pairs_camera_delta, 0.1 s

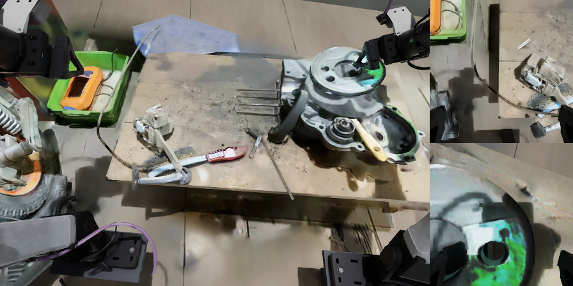R 418 -219 634, -9 -2 100, 97 -24 8, 90. L -297 -137 455, 11 2 99, 99 5 -11, 90. Camera 618, -4 -47 -88

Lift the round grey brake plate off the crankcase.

R: position x=-1 y=+6 z=+23 rotation rx=-0.5 ry=+0.2 rz=+0.8
